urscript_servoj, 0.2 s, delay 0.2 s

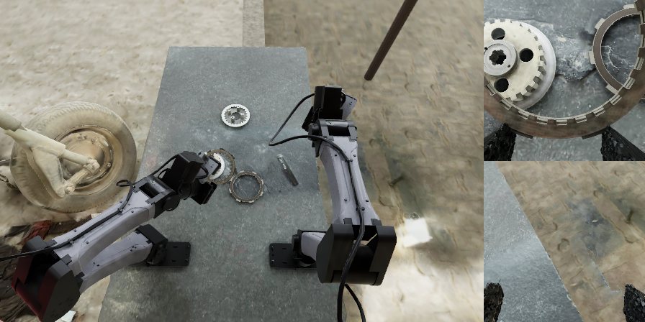R joints -1 71 61 -41 21 23, 331 -290 203, 58 -38 -72, -55 -84 0, 84. L joints -36 53 28 -30 -2 1, 204 75 77, 48 -32 -81, -60 -80 -4, 59. Camera -129 -41 842, 47 1 -88, 1 -100 0
servoj([-0.0245, 1.2348, 1.0722, -0.7090, 0.3711, 0.4077]) # right
rq_move(28) # right
servoj([-0.6286, 0.9205, 0.4916, -0.5149, -0.0298, 0.0209]) # left
rq_move(95) # left

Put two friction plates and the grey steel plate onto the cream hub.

rq_move(26) # right
servoj([-0.4476, 0.9225, 0.4641, -0.4389, 0.0190, 0.1098]) # left
rq_move(131) # left
